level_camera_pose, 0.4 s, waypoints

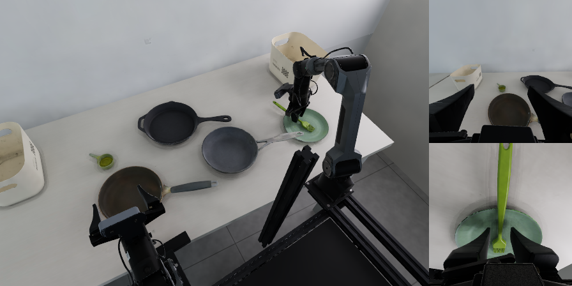R 341 844 757, 12 98 -12, 68 1 73, 39. L -222 601 277, -51 6 86, 86 10 50, 99. Camera 873, 0 81 59, 100 0 0
R585711439512598488568501573039 L445650319449506586586510550099

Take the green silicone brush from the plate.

R586713439512599488569500572000
